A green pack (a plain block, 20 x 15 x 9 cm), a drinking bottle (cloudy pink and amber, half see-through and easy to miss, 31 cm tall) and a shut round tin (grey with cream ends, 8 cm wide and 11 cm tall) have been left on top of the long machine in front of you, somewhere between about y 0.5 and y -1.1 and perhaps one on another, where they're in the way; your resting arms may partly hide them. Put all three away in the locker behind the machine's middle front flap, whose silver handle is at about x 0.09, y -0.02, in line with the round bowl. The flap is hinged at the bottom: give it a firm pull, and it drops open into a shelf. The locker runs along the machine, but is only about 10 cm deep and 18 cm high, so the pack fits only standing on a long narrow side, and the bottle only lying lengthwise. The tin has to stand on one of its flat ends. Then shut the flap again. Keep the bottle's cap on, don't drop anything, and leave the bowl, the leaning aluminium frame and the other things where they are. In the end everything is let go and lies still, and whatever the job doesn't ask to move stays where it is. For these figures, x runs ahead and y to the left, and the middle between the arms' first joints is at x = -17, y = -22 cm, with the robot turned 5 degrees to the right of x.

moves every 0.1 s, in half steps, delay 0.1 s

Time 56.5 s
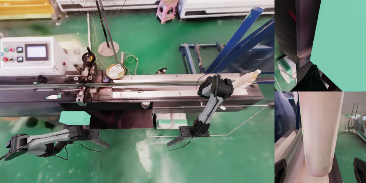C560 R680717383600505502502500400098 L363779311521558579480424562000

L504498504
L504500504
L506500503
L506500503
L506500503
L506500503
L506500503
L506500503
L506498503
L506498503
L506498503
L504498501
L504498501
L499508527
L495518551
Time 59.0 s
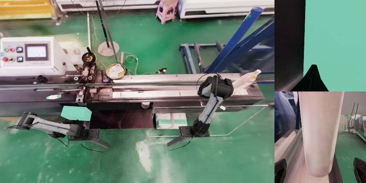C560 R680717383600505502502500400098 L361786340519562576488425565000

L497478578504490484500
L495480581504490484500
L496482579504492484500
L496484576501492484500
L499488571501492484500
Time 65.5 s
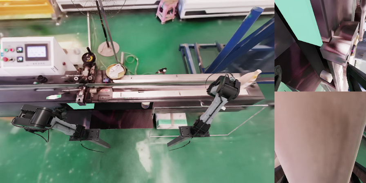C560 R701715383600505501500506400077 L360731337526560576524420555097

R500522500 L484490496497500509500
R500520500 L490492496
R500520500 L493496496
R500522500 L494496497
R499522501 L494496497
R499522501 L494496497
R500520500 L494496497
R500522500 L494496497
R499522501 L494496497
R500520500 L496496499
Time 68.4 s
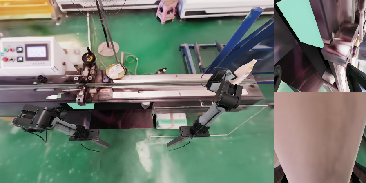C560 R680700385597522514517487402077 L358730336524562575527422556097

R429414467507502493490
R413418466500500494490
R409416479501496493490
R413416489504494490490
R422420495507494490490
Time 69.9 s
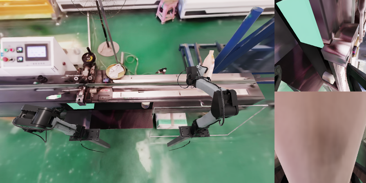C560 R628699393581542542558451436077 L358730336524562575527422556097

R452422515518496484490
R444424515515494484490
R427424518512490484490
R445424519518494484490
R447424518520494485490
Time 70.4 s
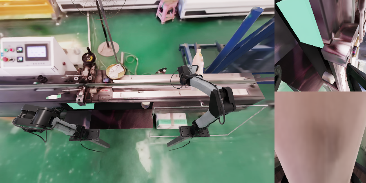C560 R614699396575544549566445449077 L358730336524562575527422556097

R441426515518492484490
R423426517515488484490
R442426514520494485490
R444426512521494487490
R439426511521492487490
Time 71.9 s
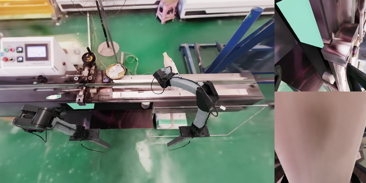C560 R569702396557550565571430492077 L358730336524562575527422556097

R438434498522490491490
R436434494522488491490
R419436492522484491490
R433432494525488494490
R436434491525488494490
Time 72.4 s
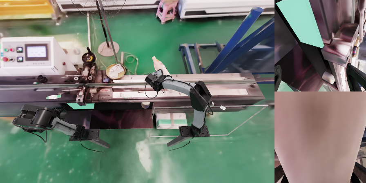C560 R556704392552552568568427504077 L358730336524562575527422556097

R436436489525486494490
R422438483524482492490
R436436489524486495490
R436438486524486495490
R436440483524484495490
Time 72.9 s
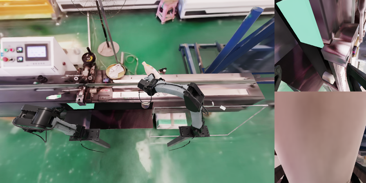C560 R544706387546553571564424515077 L358730336524562575527422556097

R423442479525480494490
R436440483525484497490
R436440480524484495490
R436440477523482494490
R424444472524480495490
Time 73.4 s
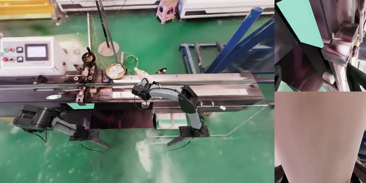C560 R531710379539554575556422526077 L358730336524562575527422556097

R437444479525482497490
R439446474524482498490
R439446472523482497490
R426448465523478494490
R437448473524480498490
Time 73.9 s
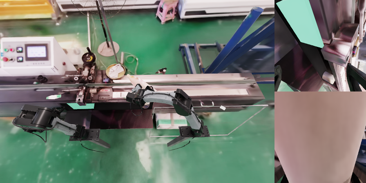C560 R520713371534554577548420535077 L358730336524562575527422556097

R437452470523480500490
R439452469521480498490
R429456462523476497490
R441452469524478498490
R441456466523478497490
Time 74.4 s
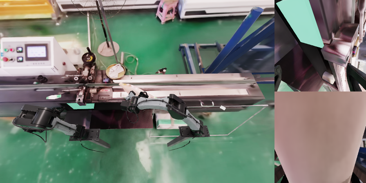C560 R510718361528554579540419542077 L358730336524562575527422556097

R438458466521478498490
R430464460521474498490
R443458467521478498490
R443464467521478498490
R441468469520478500490
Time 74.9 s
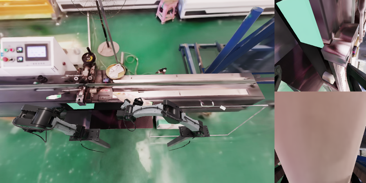C560 R502724352522555580530418548077 L358730336524562575527422556097

R434476465521474498490
R443468470521478501490
R440476476520478502490
R436482483520478505490
R430492486521476504490
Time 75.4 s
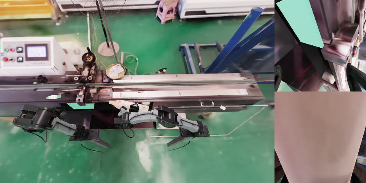C560 R494734345516556581520418553077 L358730336524562575527422556097

R446478490521480501490
R448482500520482502490
R441488513520482505490
R435496521520482508490
R452480521521486504490
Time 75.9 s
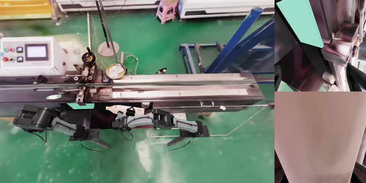C560 R486747343509558581514419556077 L358730336524562575527422556097

R458484523521486501490
R451486531523488505490
R446496536521488507490
R461480535523492502490
R464482538523492502490
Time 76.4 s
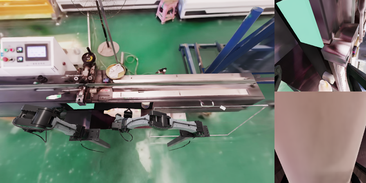C560 R482761345504559581507419559077 L358730336524562575527422556097

R457484542524492507490
R450492546524492509490
R463476539523494505490
R471472553523498505490
R469468567523500508490
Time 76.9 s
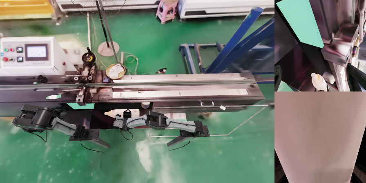C560 R480774350501559581502419559077 L358730336524562575527422556097

R465470583524502512490
R471460597524502509490
R477450602524502507490
R475436590524502504490
R471426588524502507490
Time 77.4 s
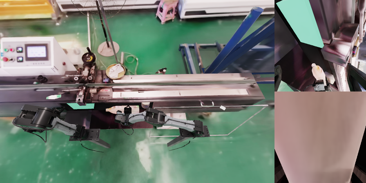C560 R479782365500558581503419558077 L358730336524562575527422556097

R466428584524502509490
R469428564523502508490
R478442554518502504490
R481452543517502502490
R477448536517502505490
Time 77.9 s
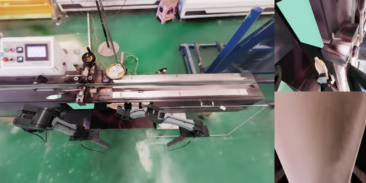C560 R479785375500558581500419558077 L358730336524562575527422556097

R478448532516502507490
R481454526516504507490
R482460524514504505490
R485462522514504505490
R488466519513504504490
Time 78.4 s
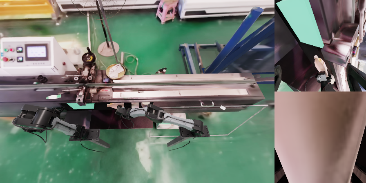C560 R478785377500558582499418558077 L358730336524562575527422556097

R490470516511504505490
R492476514510504504490
R495482514509504503490
R495480514509504503490
R496480513509502503490
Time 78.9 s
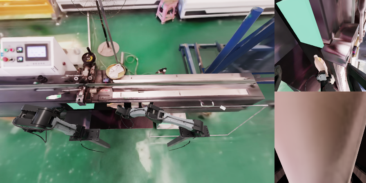C560 R478786378500557582499418557077 L358730336524562575527422556097

R496480513507502504490
R497482511509502503490
R499480510509504503490
R499480510509504503490
R499480510507504504490
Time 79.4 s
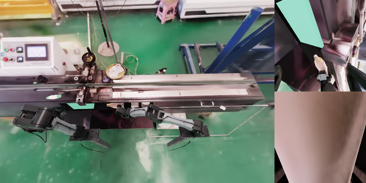C560 R478786379499557582498418557077 L358730336524562575527422556097

R499480510507504504490
R499480510509504503490
R500482508509504503490
R499480510509504503490
R499480510509504503490
R499480510509504503490
R499480510509504503490
R499480510507504504490
R499480510507504504490
R500482508509504503490
R500482508509504503490
R500482508507504504490
R499482507507504504490
R500482506507504504490
R502482507506504503490
R502482507506504503490
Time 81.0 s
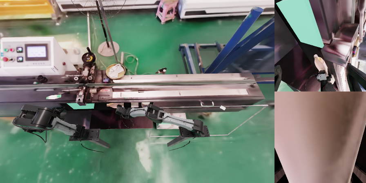C560 R478786379499557582498418557077 L358730336524562575527422556097

R500482506506504503490
R500482506506504503490
R506496503503506500490
R511510497500508494490
R511516497498508493490
R514522497498506493490
R514520494498502493518
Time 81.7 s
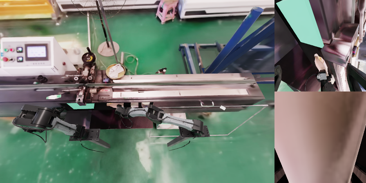C560 R478786379502558582500418558077 L358730336524562575527422556097

R515520493498502493518
R515522493498500493516
R514534486493498493500
R514534486493498493500
R514534486493498493500
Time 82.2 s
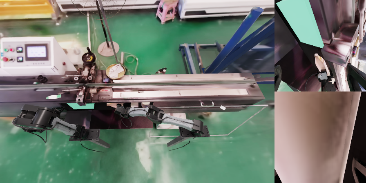C560 R478784380504556583501417556094 L358730336524562575527422556097

R510514457493498493500
R507494429493498493500
R511482411493498493500
R496470391494496497500
R488462383494494500500
R485472411494494503500
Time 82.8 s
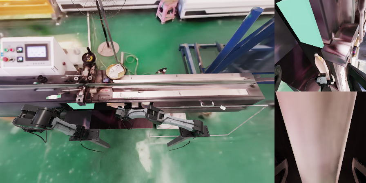C560 R481781367507556583496417556094 L358730336524562575527422556097

R494470417494496506500
R501460421496500507500
R507450412496502507500
R507444407499500510500
R509442404499500513500
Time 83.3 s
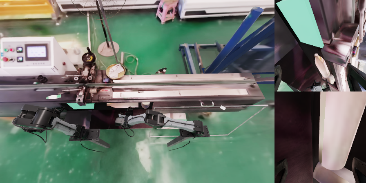C560 R486780352508557582493419558094 L358730336524562575527422556097

R518442409499500513500
R510450438500502511500
R516458440500502511500
R526464433502502510500
R534466419503500508500
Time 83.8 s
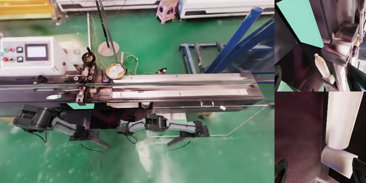C560 R493778340509557582494418557094 L358730336524562575527422556097

R516464435504498510500
R514468436506498511500
R523470436507500510500
R532474426510500510500
R516472440509498511500
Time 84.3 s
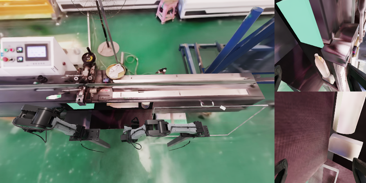C560 R500779328509555583493417555094 L358730336524562575527422556097

R519478440510498513500
R529486441513498510500
R540492438516498510500
R531498444514496508500
R536508457514496505500
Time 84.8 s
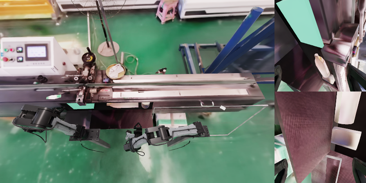C560 R504778316504550587498413550094 L358730336524562575527422556097

R539514468514496503500
R539514471513496501500
R533510471513496501500
R529506475511496500500
R525506480510496501500
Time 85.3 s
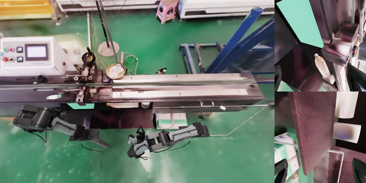C560 R509781311503545589498411545094 L358730336524562575527422556097

R517502480509494503500
R515500478509494503500
R517500480508494500500
R519502483508494497500
R512500487507494498500
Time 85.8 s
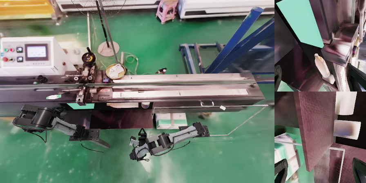C560 R511782309501543590500410543094 L358730336524562575527422556097

R507498490506496500500
R505496491504496499500
R505496491504496499500
R503496491504494499500
R503496491504494499500
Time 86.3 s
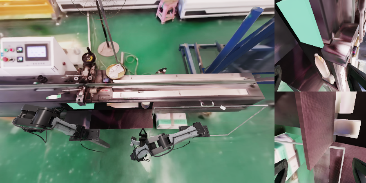C560 R512782309501542591500409542094 L358730336524562575527422556097

R503496491504494499500
R504496490504494499500
R504496490504494499500
R504496490504494499500
R504496490503494497500
R504496490503494497500
R504496493503496497500
R504496496
R506496497
R506496497
R506496497
R506496497
R506496497
R506498497
R504498499
